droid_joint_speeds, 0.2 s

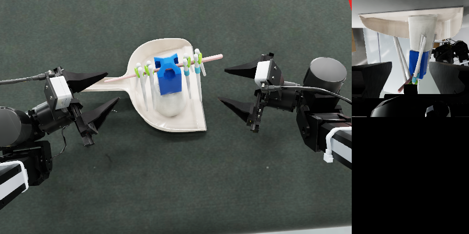R joints -2 145 89 39 -72 -19, 543 -106 91, 33 94 -10, -94 33 -2, 64. L joints 4 148 83 80 71 -13, 531 122 140, 37 -92 9, 93 38 4, 52. Camera 264 18 707, 33 -3 -94, -8 -100 0

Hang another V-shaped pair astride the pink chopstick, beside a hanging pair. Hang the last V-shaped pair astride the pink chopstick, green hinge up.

[-0.20, -0.24, -0.53, 0.36, 0.04, 0.06, 0.24, 0.23, -0.23, -0.36, 0.20, 0.07, -0.06, 0.37]
